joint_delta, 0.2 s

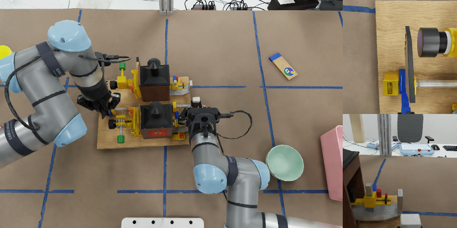R joints 13 -62 93 -65 38 74, 483 -110 88, 87 2 -49, 3 -100 2, 24. L joints -41 -126 -95 -82 -127 -59, 449 195 108, -20 -2 -98, 6 -100 0, 13. Camera 187 -18 796, 35 -1 -94, 0 -100 1

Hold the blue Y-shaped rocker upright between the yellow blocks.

R508498511485524499510 L500500500500500500487
